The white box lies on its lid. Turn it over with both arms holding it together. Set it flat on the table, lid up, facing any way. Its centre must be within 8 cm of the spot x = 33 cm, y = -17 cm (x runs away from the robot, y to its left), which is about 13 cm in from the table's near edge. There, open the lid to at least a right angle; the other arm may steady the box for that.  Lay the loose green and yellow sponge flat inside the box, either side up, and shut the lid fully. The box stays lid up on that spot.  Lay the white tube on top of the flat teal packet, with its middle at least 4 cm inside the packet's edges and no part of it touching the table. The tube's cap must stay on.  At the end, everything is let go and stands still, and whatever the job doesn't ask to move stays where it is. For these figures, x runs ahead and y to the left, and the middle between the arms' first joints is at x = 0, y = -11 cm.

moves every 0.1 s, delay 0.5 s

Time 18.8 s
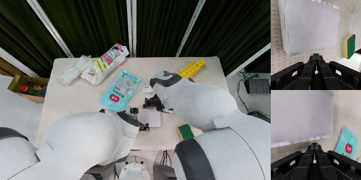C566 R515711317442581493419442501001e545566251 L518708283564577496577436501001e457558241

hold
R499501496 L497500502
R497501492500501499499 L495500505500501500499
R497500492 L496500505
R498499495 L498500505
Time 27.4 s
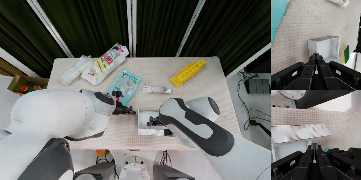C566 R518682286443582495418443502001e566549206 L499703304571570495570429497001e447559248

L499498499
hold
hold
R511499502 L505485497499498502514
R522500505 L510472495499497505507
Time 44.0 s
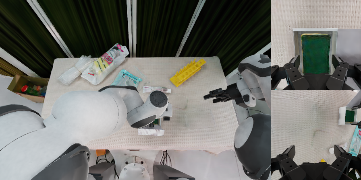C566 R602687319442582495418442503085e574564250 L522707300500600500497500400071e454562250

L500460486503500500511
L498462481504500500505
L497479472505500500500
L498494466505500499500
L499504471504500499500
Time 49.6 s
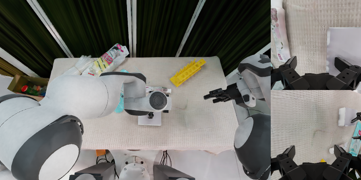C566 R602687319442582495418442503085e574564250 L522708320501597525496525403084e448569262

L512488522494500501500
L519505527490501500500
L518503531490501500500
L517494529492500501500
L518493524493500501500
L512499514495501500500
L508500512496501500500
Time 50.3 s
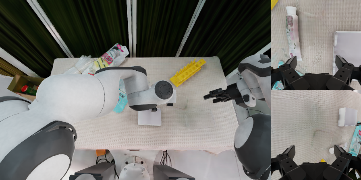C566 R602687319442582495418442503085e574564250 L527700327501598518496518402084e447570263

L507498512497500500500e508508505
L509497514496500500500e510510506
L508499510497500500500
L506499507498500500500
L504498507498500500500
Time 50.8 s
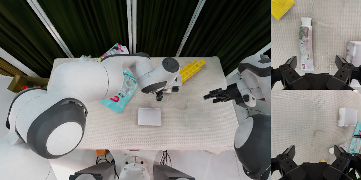C566 R602687319442582495418442503085e574564250 L534699338500600507495507400084e448581273

L504498506
L505498507498501500500
L505499506
L504499505498500500500
L502499503
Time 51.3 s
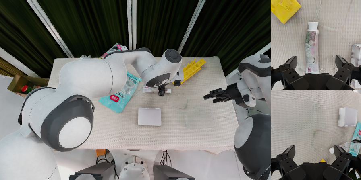C566 R602687319442582495418442503085e574564250 L537698343500600502495502400084e451586276

L501498501
hold
hold
hold
hold
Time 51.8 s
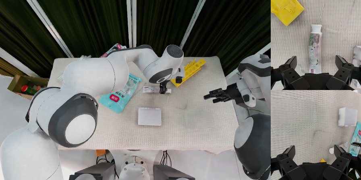C566 R602687319442582495418442503085e574564250 L539698346500600499495499400084e453588277

hold
hold
hold
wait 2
L500514501500500500489
L499528501500501500489
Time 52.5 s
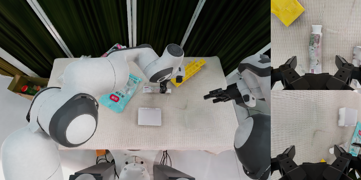C566 R602687319442582495418442503085e574564250 L539698346500600499495499400084e453589278

L500537502500501500480
L501535503501500500488
L501523504501500500491
L502516502
L501510502
L500506502
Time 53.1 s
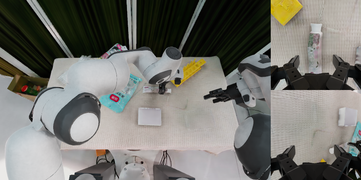C566 R602687319442582495418442503085e574564250 L538707346500600498494498400070e454592279

L501502501501500500460
L501501501501500500460
L501501501500500500460
L500501501500500500460
L500501501500500500461
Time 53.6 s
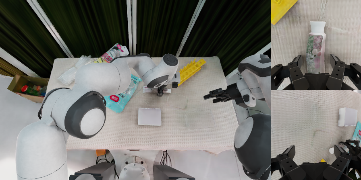C566 R602687319442582495418442503085e574564250 L538715346500600499494499400061e455597281

L500501500500500500461
L500501500500500500461
hold
hold
hold
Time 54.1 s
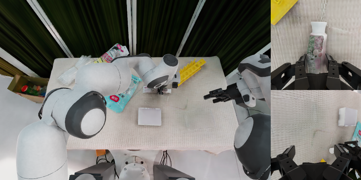C566 R602687319442582495418442503085e574564250 L539715346500600499494499400038e455597281

hold
L500495500
L500489500
L500465501
L499445500
L499459499e499474486
L499488497e503489493
L501511497
L502505500
L499494504
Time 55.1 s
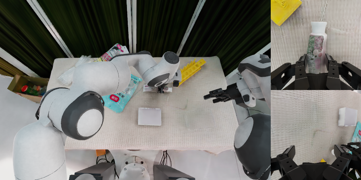C566 R602687319442582495418442503085e574564250 L539703347500600500494500400038e454594280

L500495501
hold
hold
L501498501
L501498501
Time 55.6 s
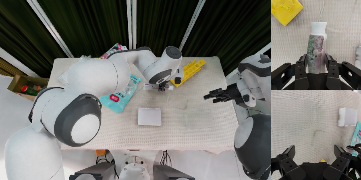C566 R602687319442582495418442503085e574564250 L538700347500600500494500400038e454589278

hold
hold
hold
L485499501500492500490
L470499503500485500490
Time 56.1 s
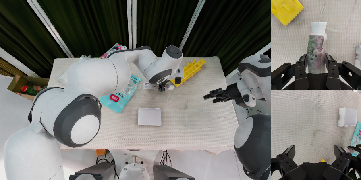C566 R602687319442582495418442503085e574564250 L538700346500600499494499400038e453588277

L474499502500490500490
L477500500500490500490
L477501499500486500490
L479500501501490500490
L474499502500490499490
L474500500500486500490
L479500500500490500490
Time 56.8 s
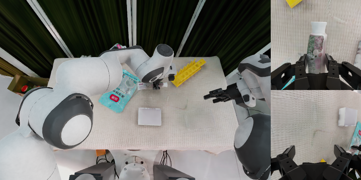C566 R602687319442582495418442503085e574564250 L529700348500600499510499400038e449585276

L477499501500490499490
L474500501500486500490
L478500501501490500490e498490492
L477499501500490500490e497489491
L476500500500486500490
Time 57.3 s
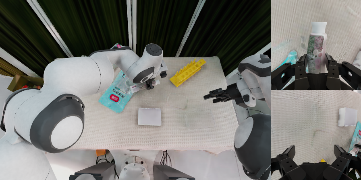C566 R602687319442582495418442503085e574564250 L516700349500600499532500405038e445581273

L478500501500490500490
L475500501500490499490
L474500500500485500490
L479499501501490500490
L478500501501491500490
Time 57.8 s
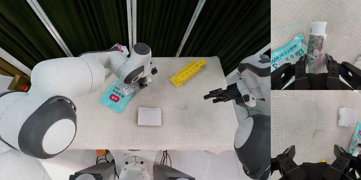C566 R602687319442582495418442503085e574564250 L503700350499600499554500416038e441576270

L478503500500488500490
L477502502500490500490
L486507501500495499490
L495513499
L496516499500498500490
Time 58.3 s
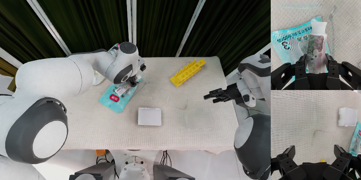C566 R602687319442582495418442503085e574564250 L491700351500600500570500428038e438573267

L494513502
L495508502
L497507501
L497508501500499500490
L497508501
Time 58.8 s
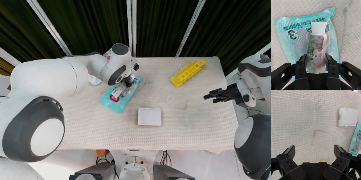C566 R602687319442582495418442503085e574564250 L484704351500600499576499436038e436573267

L497507501
L498505501501499500490
L498503501
L499502501
hold
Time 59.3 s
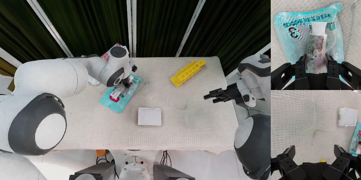C566 R602687319442582495418442503085e574564250 L482708351500600499578499437038e436575269

hold
L500501500500500501520
L500501500500500501520
L500501500500500500520
L499501501500500500512
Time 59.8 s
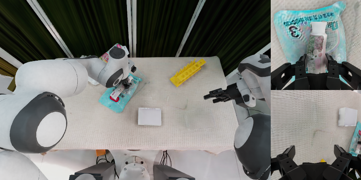C566 R602687319442582495418442503085e574564250 L481710351501600500578499438038e435576270

hold
hold
hold
hold
hold
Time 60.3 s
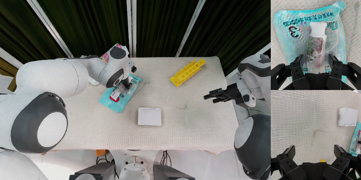C566 R602687319442582495418442503085e574564250 L481710351500600500578500438058e436576270

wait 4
L500485500500500500516
L500470500500500500516
L500451499500500500524
L500445496499500500515
L500446496499500500512
L499447497499500500506
L500469498
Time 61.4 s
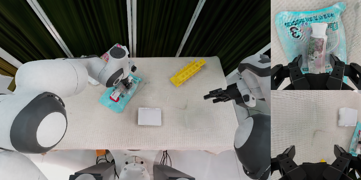C566 R602687319442582495418442503085e574564250 L481705352500600500578500438070e436574267

L500491497
L501507497
L501504499
L500498500
hold
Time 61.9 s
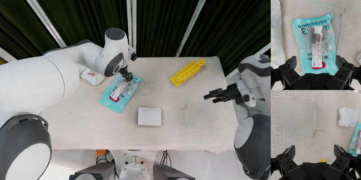C566 R602687319442582495418442503085e574564250 L480678352499600500578501437085e436564257

hold
hold
hold
hold
hold
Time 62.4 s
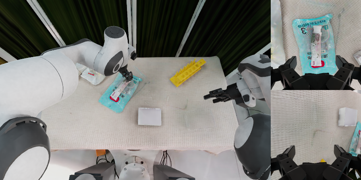C566 R602687319442582495418442503085e574564250 L481680352500600500578500437085e436563256

hold
hold
hold
hold
hold
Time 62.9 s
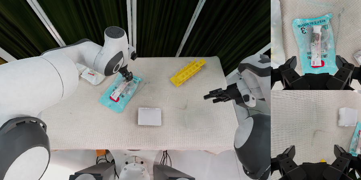C566 R602687319442582495418442503085e574564250 L481680352500600500578500437085e436563256

hold
hold
hold
hold
hold
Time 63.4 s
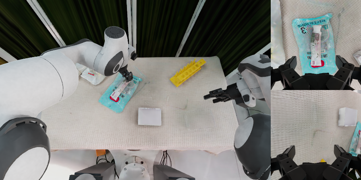C566 R602687319442582495418442503085e574564250 L481680352500600500578500437085e436563256

done
